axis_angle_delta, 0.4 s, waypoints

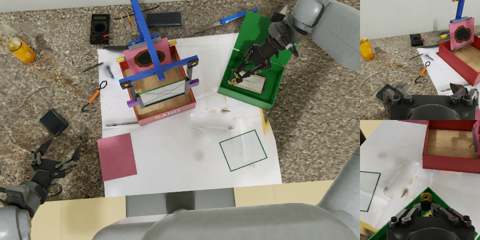R 499 -226 112, -23 49 -84, 92 40 -2, 22. L 298 329 174, 79 -21 -58, -26 -97 1, 89. Camera 129 1 1044, 24 -2 -97, -7 -100 0

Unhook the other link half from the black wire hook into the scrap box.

right position: -2.8 -3.4 -4.9; rotation: -0.75 -0.54 0.40 4.5; gripper: 1.5
